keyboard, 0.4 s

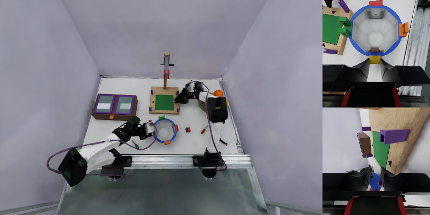R 139 896 586, -90 38 20, 38 92 -1, 34. L -59 881 304, 79 57 23, 22 9 -97, 34. Camera 973, 1 87 50, 100 -2 0

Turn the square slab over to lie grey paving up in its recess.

R> x1 L> a18 s21 e1 x34
